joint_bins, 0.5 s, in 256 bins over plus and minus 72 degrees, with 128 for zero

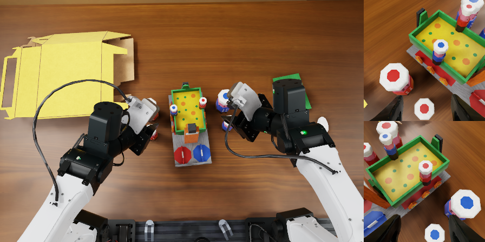R joints 10 70 46 -26 -30 -33, 294 -105 170, 44 60 -67, 81 -59 0, 44. L joints -18 60 37 -21 14 15, 275 107 162, 57 -47 -67, -65 -76 -2, 45. Camera 28 21 917, 31 0 -95, -1 -100 0

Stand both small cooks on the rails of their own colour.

149 148 143 127 146 141 107 115 147 129 146 120 117 106
